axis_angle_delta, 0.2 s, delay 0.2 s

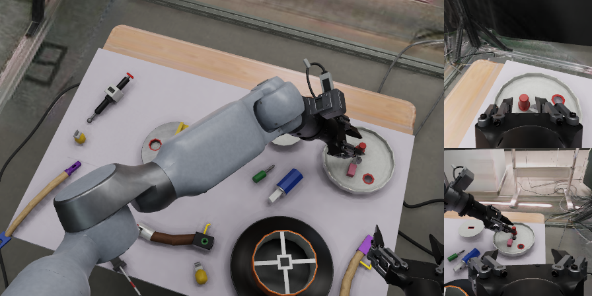R 417 -205 211, 80 14 -58, 15 -99 -3, 90. L 631 -130 53, 26 -66 -70, -94 -35 -2, 39. Camera 156 30 983, 37 12 -92, 32 -95 0

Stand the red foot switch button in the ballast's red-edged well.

left position: 0.3 -0.4 -0.7; rotation: 0.50 -0.58 0.65 0.2; gripper: 0.0
